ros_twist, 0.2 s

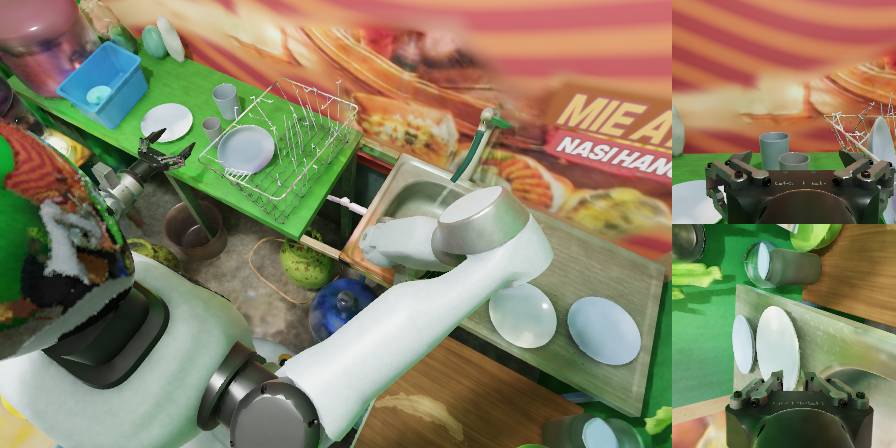R 447 -437 332, 22 -83 -52, -11 51 -85, 21. L 429 444 433, 100 0 -5, 0 -100 0, 102. Camera 28 -276 1224, 41 24 -88, 49 -87 0

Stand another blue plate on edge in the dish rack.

right_twist: {linear: {x: -0.004, y: -0.021, z: 0.002}, angular: {x: -0.05, y: 0.05, z: 0.05}}
right_gripper: {position: 0.022}
left_twist: {linear: {x: 0.000, y: 0.000, z: 0.000}, angular: {x: 0.00, y: 0.00, z: 0.00}}
left_gripper: {position: 0.102}
